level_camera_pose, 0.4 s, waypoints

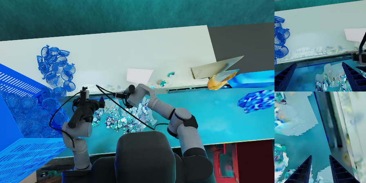R -79 1195 379, -32 93 19, 17 -14 97, 40. L -271 994 339, 5 59 80, 100 2 -7, 103. Camera 1220, -1 94 35, 100 1 0
R480799345468593519517486597040 L432748335505559580600502493103

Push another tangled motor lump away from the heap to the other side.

R494797342487598515526488596040
